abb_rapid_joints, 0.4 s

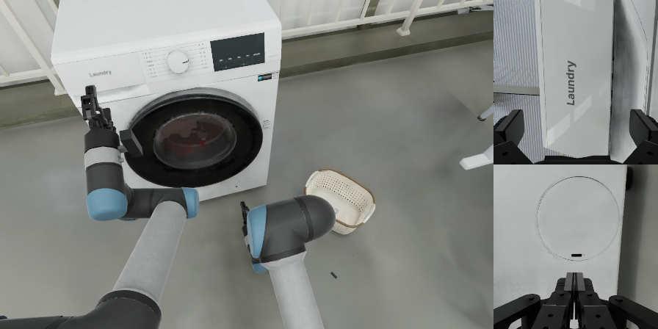R joints -181 -18 96 -74 90 -90, 728 -126 104, 100 -2 -7, -7 0 -100, 1. L joints -196 -61 92 -224 -76 93, 781 228 783, 98 -2 21, 21 0 -98, 85. Camera 155 31 1273, 55 -17 -82, -29 -96 0
T_ROB_R: MoveAbsJ [-180.9,-18.3,96.1,-73.9,90.1,-90.1], vmax, fine, tool0;
T_ROB_R: g_MoveTo 1.1;
T_ROB_L: MoveAbsJ [-196.1,-60.7,92.0,-223.6,-75.6,93.4], vmax, fine, tool0;
T_ROB_L: g_MoveTo 84.9;

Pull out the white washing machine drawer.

T_ROB_R: g_MoveTo 0.0;
T_ROB_L: MoveAbsJ [-194.9,-56.1,83.0,-219.0,-76.8,93.1], vmax, fine, tool0;
T_ROB_L: g_MoveTo 85.0;
